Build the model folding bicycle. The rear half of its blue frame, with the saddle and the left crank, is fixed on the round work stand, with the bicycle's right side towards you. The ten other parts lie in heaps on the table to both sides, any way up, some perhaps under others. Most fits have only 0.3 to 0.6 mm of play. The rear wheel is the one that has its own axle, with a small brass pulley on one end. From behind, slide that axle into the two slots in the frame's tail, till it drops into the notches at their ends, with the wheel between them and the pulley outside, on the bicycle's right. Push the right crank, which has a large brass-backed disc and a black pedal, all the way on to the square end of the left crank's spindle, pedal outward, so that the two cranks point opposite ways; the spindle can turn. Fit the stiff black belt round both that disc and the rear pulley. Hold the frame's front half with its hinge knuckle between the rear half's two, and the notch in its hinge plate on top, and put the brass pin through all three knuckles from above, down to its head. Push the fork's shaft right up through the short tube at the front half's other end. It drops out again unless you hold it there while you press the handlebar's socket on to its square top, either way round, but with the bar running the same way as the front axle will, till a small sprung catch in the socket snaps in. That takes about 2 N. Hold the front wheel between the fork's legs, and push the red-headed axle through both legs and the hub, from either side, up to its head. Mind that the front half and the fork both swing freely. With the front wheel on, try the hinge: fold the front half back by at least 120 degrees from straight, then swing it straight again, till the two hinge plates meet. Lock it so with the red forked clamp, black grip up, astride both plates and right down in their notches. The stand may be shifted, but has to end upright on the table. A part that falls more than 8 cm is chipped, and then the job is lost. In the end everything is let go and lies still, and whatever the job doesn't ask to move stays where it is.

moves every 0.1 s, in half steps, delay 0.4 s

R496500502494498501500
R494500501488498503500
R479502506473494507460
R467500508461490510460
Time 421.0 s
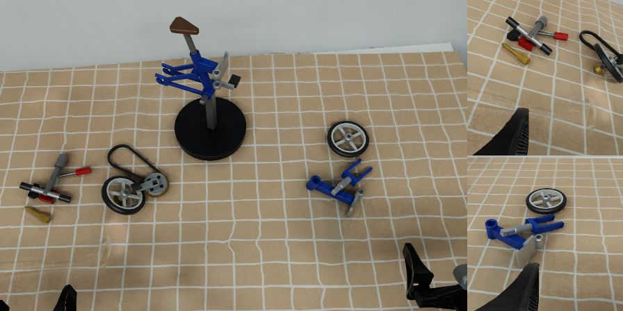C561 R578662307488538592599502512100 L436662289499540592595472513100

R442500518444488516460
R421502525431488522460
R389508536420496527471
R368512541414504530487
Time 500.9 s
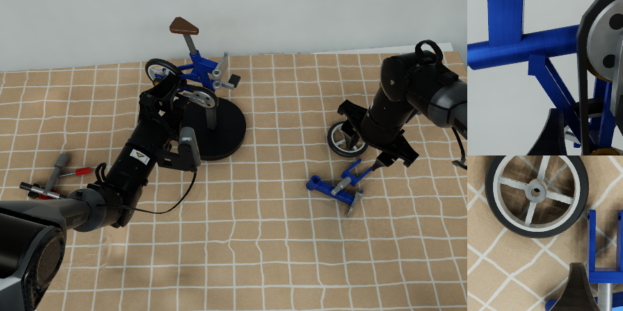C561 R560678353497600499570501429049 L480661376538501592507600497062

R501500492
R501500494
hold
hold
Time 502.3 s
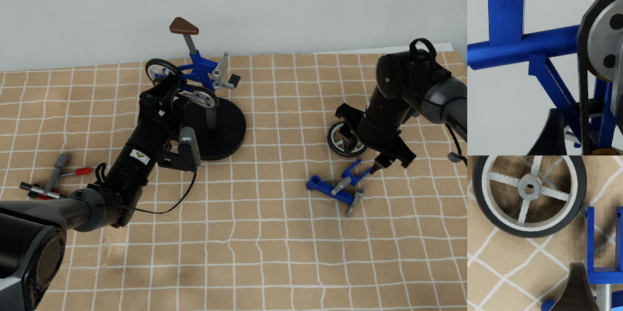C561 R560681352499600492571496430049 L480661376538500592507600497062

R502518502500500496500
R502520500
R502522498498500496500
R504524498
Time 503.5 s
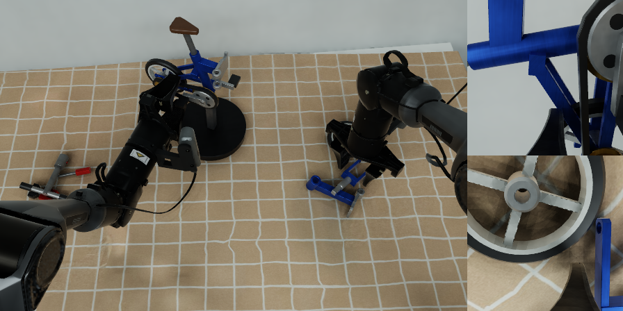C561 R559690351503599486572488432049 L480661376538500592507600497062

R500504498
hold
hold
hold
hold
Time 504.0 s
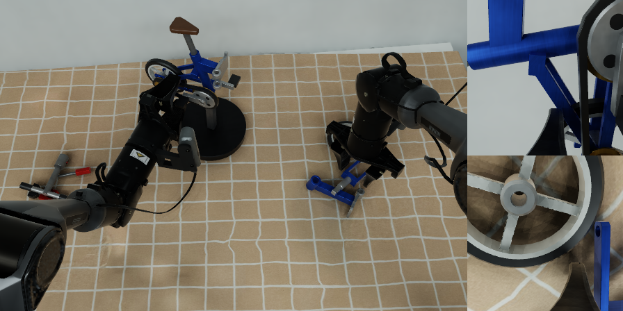C561 R560691351504599486572487432049 L480661376538500592507600497062

R500496502504502504500
R500494502509502509500
R500492504515504512500
R497486508518504516500
R499484510515504512500
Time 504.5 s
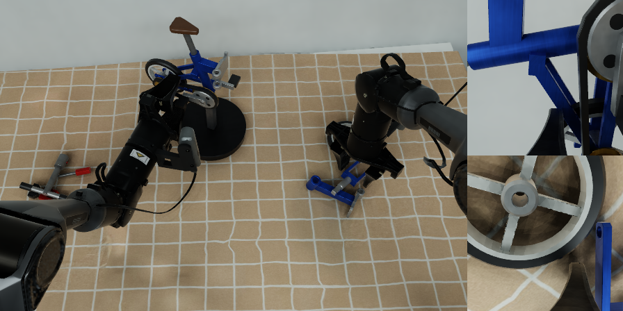C561 R560692351504599486572487432049 L480661376538500592507600497062

R499486510509504509500
R499488508506502505500
R499488506
R500488504
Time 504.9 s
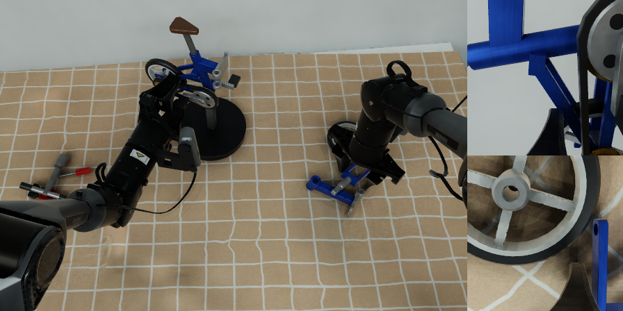C561 R560692350500600491572494431049 L480661376538500592507600497062

R500488504
R500490504
R500494502
hold
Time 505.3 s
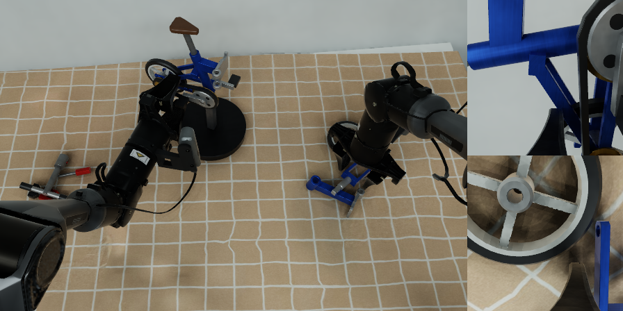C561 R559692350499600493572496430049 L480661376538500592507600497062

hold
hold
hold
R500500500500500500460
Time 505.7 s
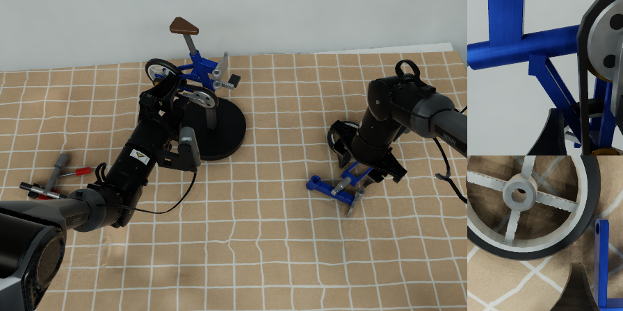C561 R559690351498600495571498430049 L480661376538500592507600497062

R500500500500500500460
R500500500500500500465
R500500500500500500471
R500500500500500500471
R500500500500500500471
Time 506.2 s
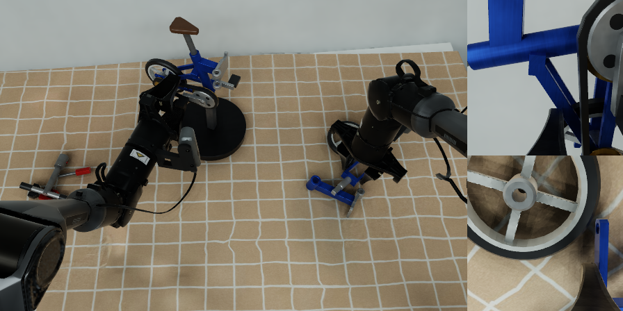C561 R559690351498600495571498430032 L480661376538500592507600497062

R500490500
R500480498
R498462498
R498446498
R498446500
R498452500
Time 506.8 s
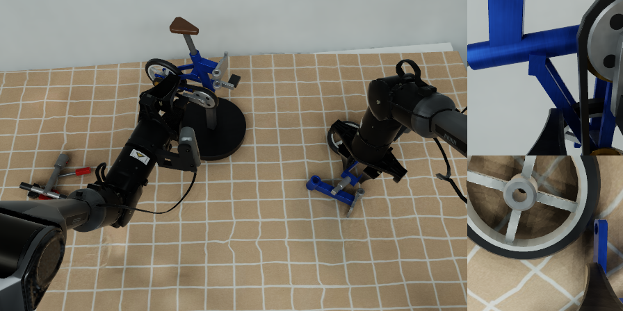C561 R559690351498600495571498430030 L480661376538500592507600497062

R498470500
R498484500
R498492502
R498492502
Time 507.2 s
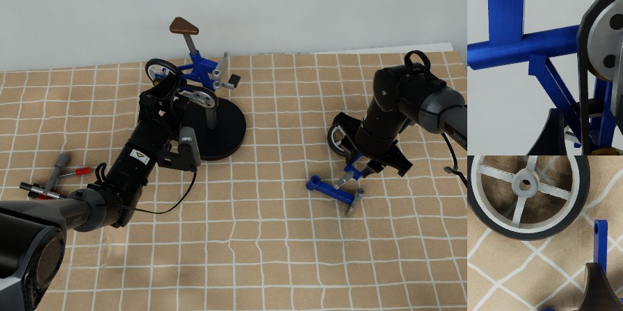C561 R559683351497600495571499430030 L480661376538500592507600497062

R498492502
R498494502
R498494502
hold
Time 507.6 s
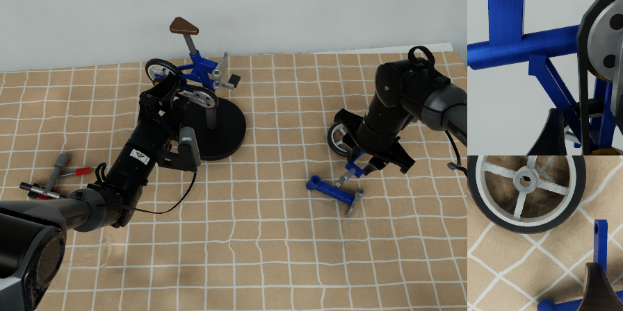C561 R559681351497600495572499430030 L480661376538500592507600497062

hold
hold
hold
R516502504504498498490 L498498496
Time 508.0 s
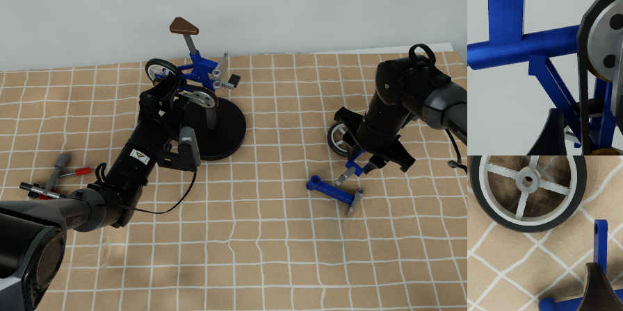C561 R559680351497600495571498430030 L480661376538500592507600497062

R531504508507496495490 L497496494
R567508514515490490490 L492496483
R600512519522486484490 L489492477
R626514524527480479490 L494490465494502497462
R638514528527478475490 L503488456489504495462
R628516527525478475490 L522494452476510483476
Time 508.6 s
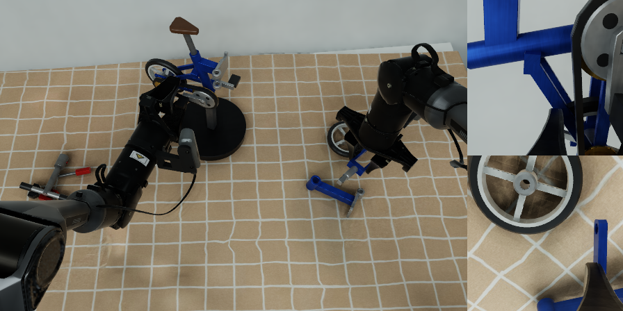C561 R561680351498600496571499430030 L479662375538502592506600496062

R616518523521478476490 L540504450463514476495
R581528517514482481490 L571514446446516466500
R553538512510486487490 L593520442434518460500
R527542507507490493490 L614528434421514455500
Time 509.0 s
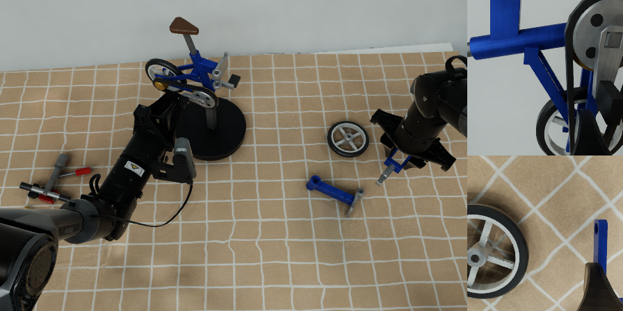C561 R580682354507599509576500435030 L478662370539505592509599491028

R514546502502494496490 L625532430410510456500
R508542499 L633530425406498459500
R506534499 L634530423405488465500
R506526499 L634528423410476474500
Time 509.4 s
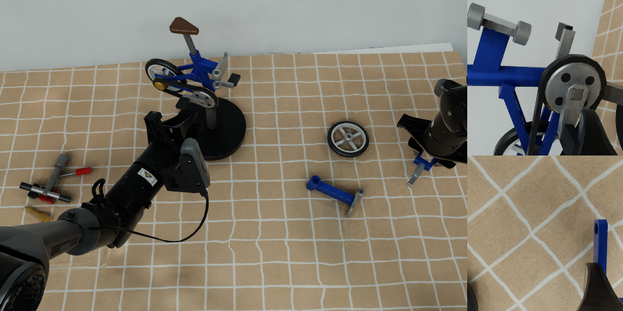C561 R592685357515597518581499441030 L489665361548522585526589462026

R506522497 L629526424414466480500
R506518497 L615528429427464488500
R504516496 L576528448447468492500
R504514496 L574530450452462497500
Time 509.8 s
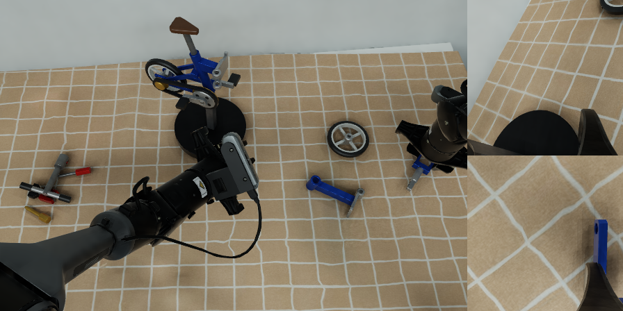C561 R593689357515597519582499442030 L512671349556549567544551426026

R504514496 L584526449458456497500
R504514496 L597526443458448497500
R504512496 L589524444466448498500
R504508496 L572520452474450499500
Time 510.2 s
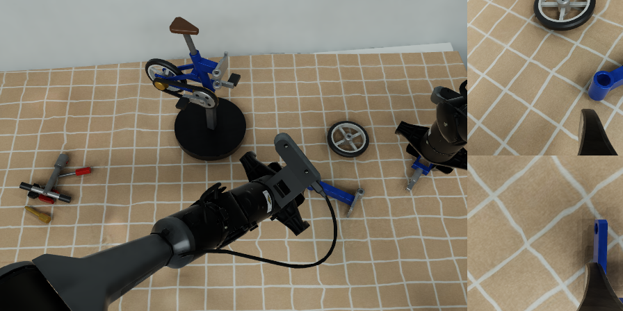C561 R593690357515597519582499442030 L531674338551567554560517422026

R502504498 L546514467484462500500
L529508479490472501500
L511502491496484502500
L500500500500492502500
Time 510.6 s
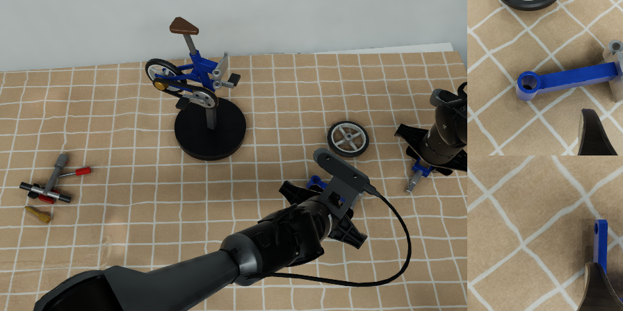C561 R593692357516597519582498443030 L547679329539577550579500439026

L496498502
L496496504
L496496502
L496498502
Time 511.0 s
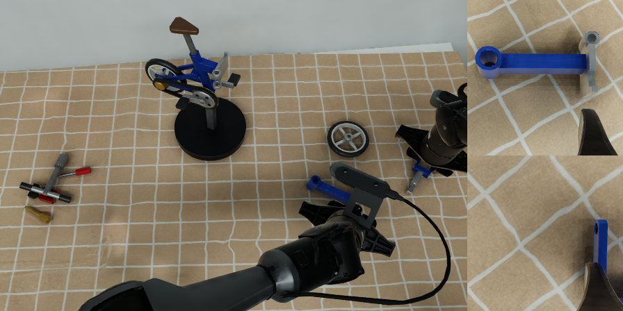C561 R593692357516597519582498443030 L552681325532580550587495451026

L498498502
hold
hold
hold
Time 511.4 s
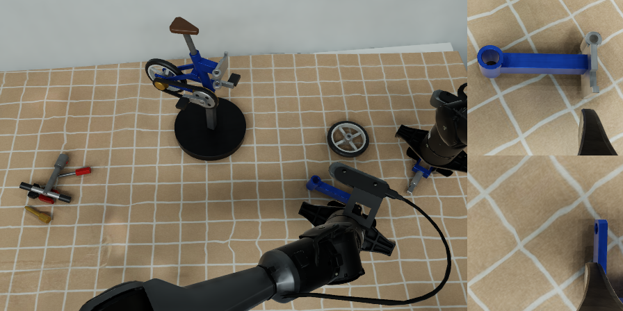C561 R593692357516597519582498443030 L552681325532580551588495452026

hold
hold
R500500500500500500529
R500500500500500500529
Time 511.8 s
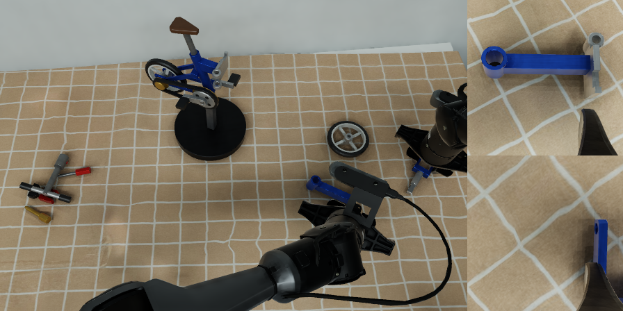C561 R593692357516597519582498443030 L552680325531580551588496452026

R500500500500500500524
R500500500500500500505
hold
hold
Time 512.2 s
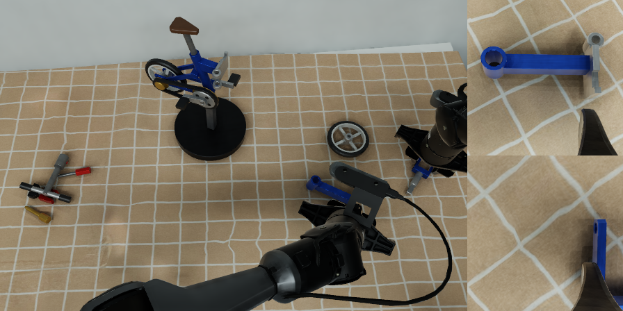C561 R593692357516597519582498443043 L552680325531580551588496452026

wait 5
L503512512
L505524523
L504522521
L507522523
L509518523
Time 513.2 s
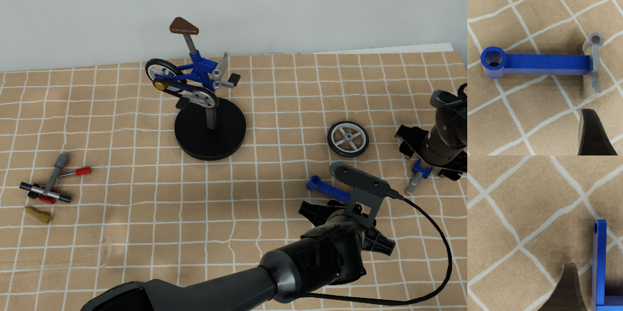C561 R593692357516597519582498443057 L552681325531580551588497452026

L511518523
L510518521499500494500
L508512517499500494500
L508510515499500494500
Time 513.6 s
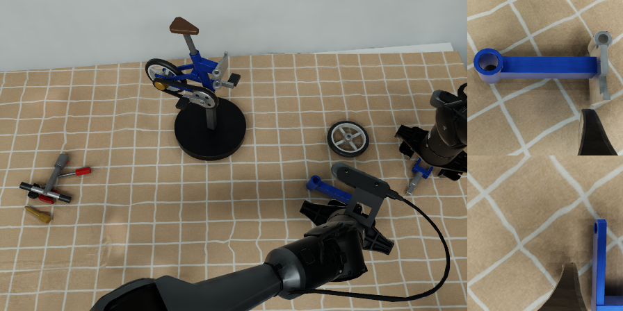C561 R593692357516597519582498443057 L553685327530581551588498452026

L511510513
L511510513
L508512515
L507508513
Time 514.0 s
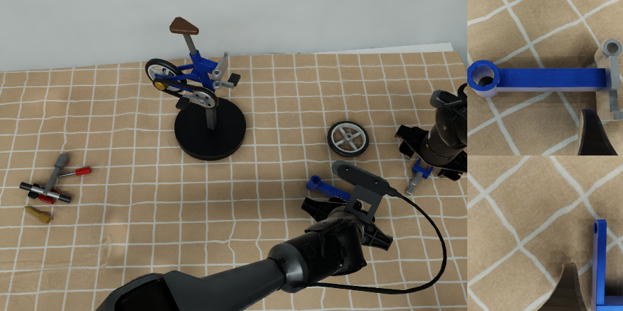C561 R593692357516597519582498443057 L554688330530580551587498451026

L505502509
L503498506
L504498504
L504498504
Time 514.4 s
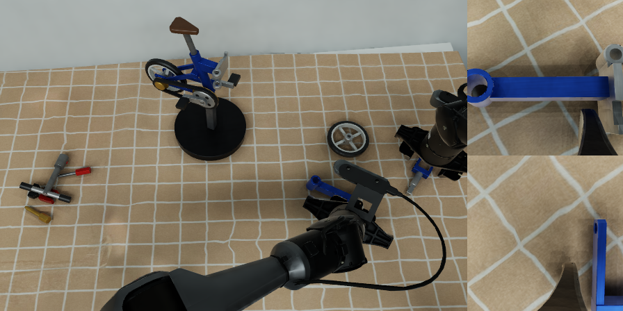C561 R593692357516597519582498443057 L555690331530580551587498451026

L504498504
L502498504
hold
hold
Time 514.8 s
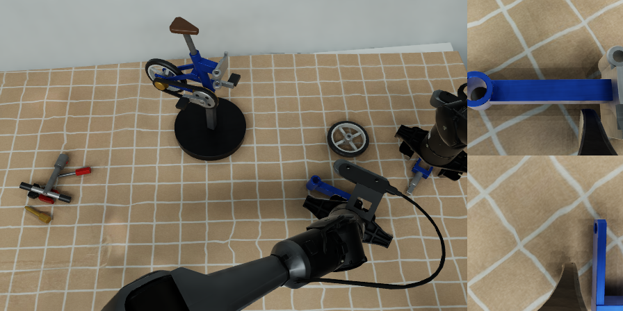C561 R593692357516597519582498443057 L555691332531580551587498451026

hold
hold
hold
L500500500500500500474
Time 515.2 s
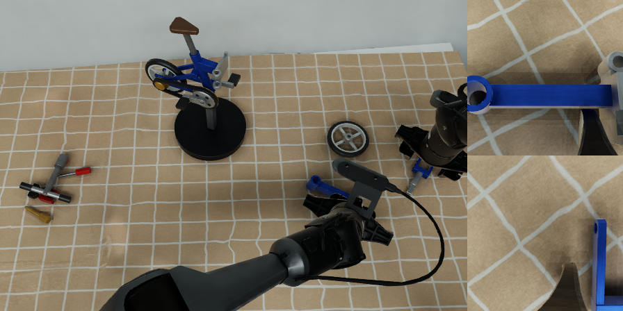C561 R593692357516597519582498443057 L555690332532580551587496451026

L500500500502500500474
L500500500500500500488
hold
hold
hold
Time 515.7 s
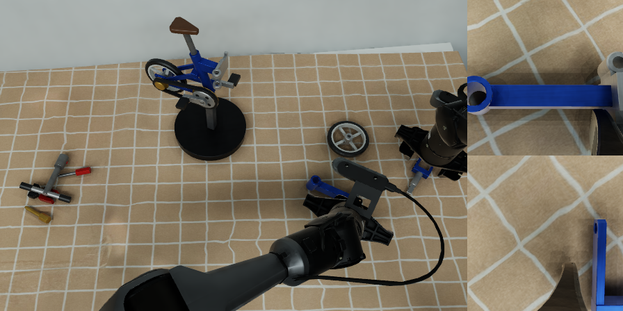C561 R593692357516597519582498443057 L556690332532580551587496451008

L498480500
L498458500
L496440500
L498424500
L500434502
L500452502
L500470502
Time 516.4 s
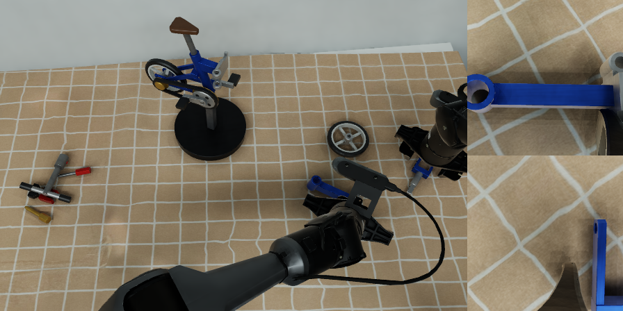C561 R593692357516597519582498443057 L555689332532581550587496451005

L500478500
L500478502
L500478502
L500480502
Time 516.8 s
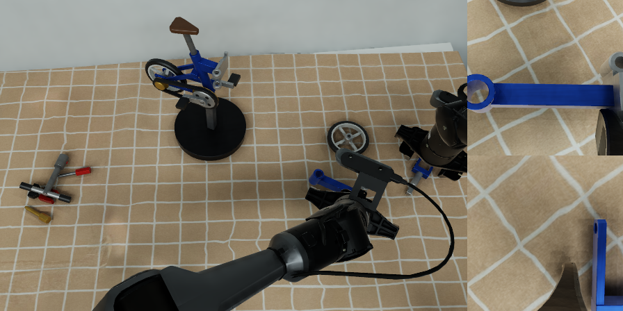C561 R593692357516597519582498443057 L555683332532581550587495452005

L502484500
L502490500
hold
hold
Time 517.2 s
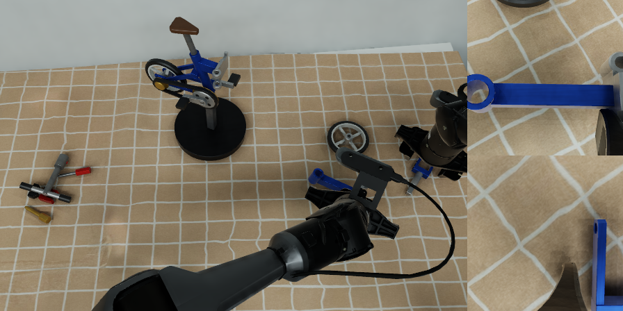C561 R593692357516597519582498443057 L555682332532581550587496452005

hold
hold
L498500500496496498496
L496500498493494493496
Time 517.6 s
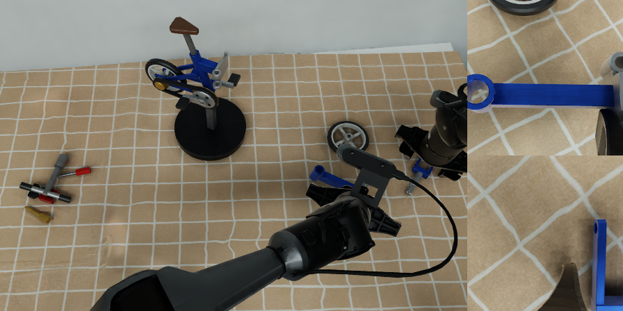C561 R593692357516597519582498443057 L555680332532580551587496452005

L491496495480482482496
L483492494469472474496
L475490493456460463496
L471490491447452456496
L469488488439442449496
L471484489436438446496
L471482489434434446496
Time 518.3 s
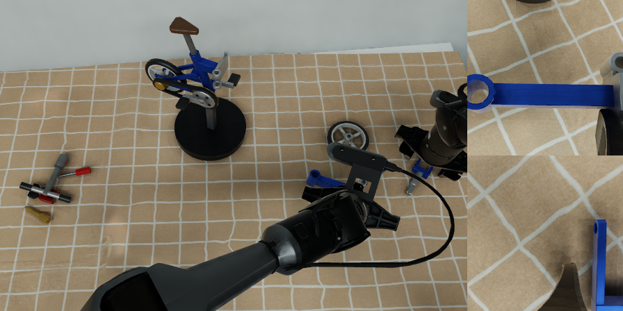C561 R593692357516597519582498443057 L554679331534582545591483461005

L473482489433434448496
L473482489437436453496
L475484491439438455496
L477486493446444460496
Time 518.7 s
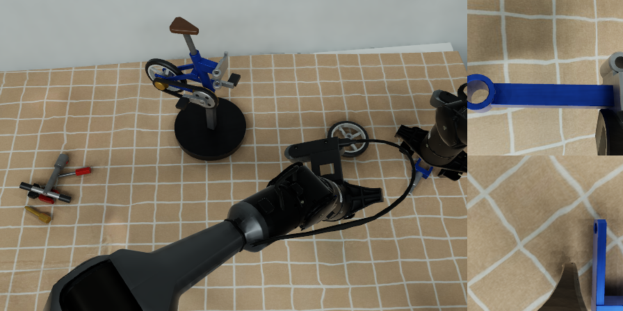C561 R593692357516597519582498443057 L548676329544584530589453501005

L478488496450448464496
L482490498457454471496
L482492500461456473496
L487500511463458476496
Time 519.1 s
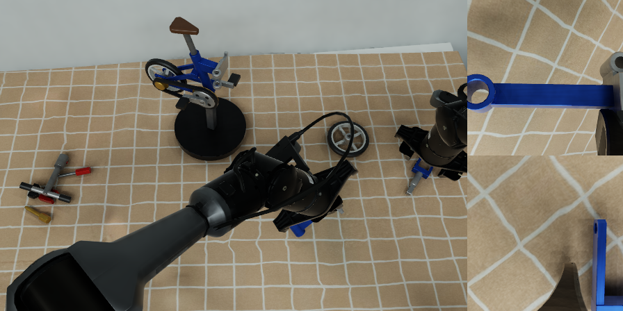C561 R593692357516597519582498443057 L544672327556580519566442547005

L487508523463458476496
L493516545463456476496
L495524562461452473496
L498534572461450473496
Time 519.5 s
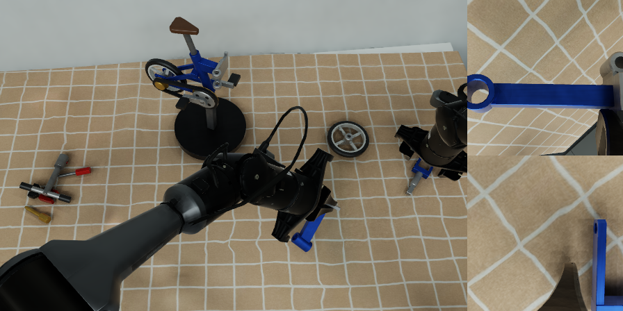C561 R593692357516597519582498443057 L541669326565575516543447573005

L499538576461450473496
L500536572463454474496
L499536566466460476496
L498544550474470481496
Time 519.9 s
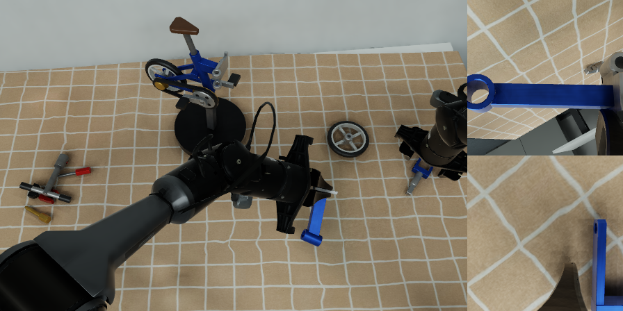C561 R593692357516597519582498443057 L540669333571568518517458589005

L498552536479478488496
L500558520487486494496
L499558510492492497496
L497550506496496500496
